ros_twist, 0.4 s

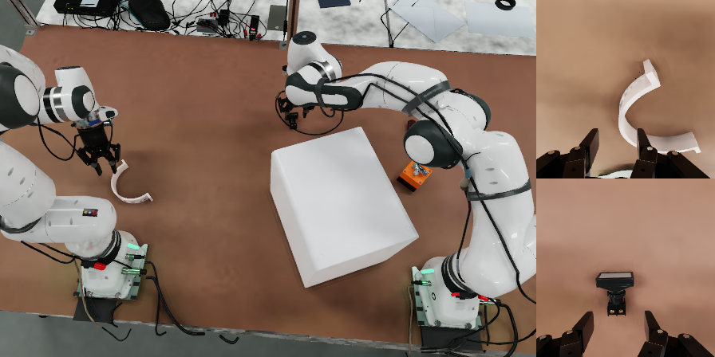R 548 -29 72, -1 -1 -100, 19 -98 0, 60. L 266 607 69, -49 -11 -86, 21 -98 1, 46. Camera -229 21 1134, 43 3 -90, 8 -100 1

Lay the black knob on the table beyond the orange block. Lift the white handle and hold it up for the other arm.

right_twist: {linear: {x: 0.003, y: 0.000, z: -0.069}, angular: {x: 0.01, y: -0.01, z: 0.02}}
right_gripper: {position: 0.060}
left_twist: {linear: {x: -0.031, y: -0.006, z: -0.057}, angular: {x: 0.00, y: 0.00, z: 0.00}}
left_gripper: {position: 0.046}
